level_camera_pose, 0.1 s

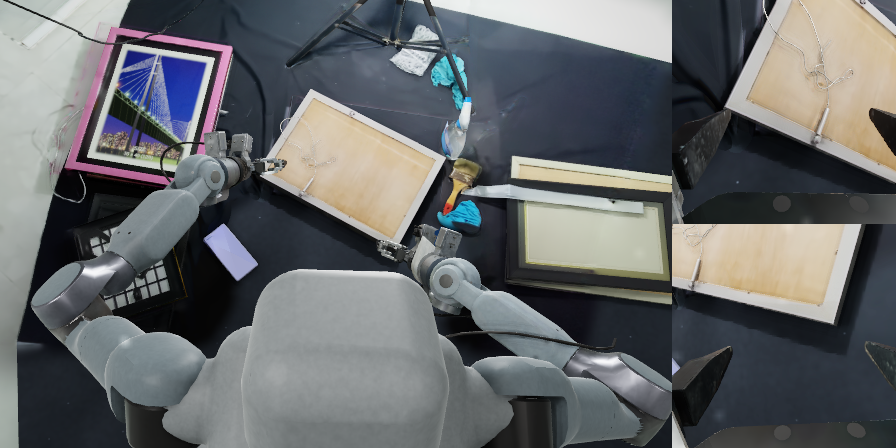R 163 1338 349, -29 85 45, 90 40 -17, 101. L -150 1335 566, 39 81 45, 92 -39 -9, 101. Camera 1490, 1 96 29, 100 -1 0
R541834337471585545590540483101 L463834391539581545592461491101

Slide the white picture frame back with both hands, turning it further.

done
